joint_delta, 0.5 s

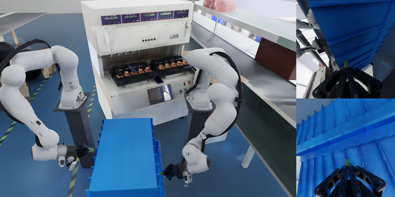R joints 17 -98 150 -87 -35 153 -22, -413 -187 -327, 19 77 -61, -96 27 5, 0. L joints -44 -83 -147 -111 9 134 -47, -339 286 -181, 41 -83 -38, -2 41 -91, 0. Camera -1183 -102 800, 83 1 -55, 1 -100 0

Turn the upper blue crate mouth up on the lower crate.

R526474490423416575626499 L501498501502501501501499
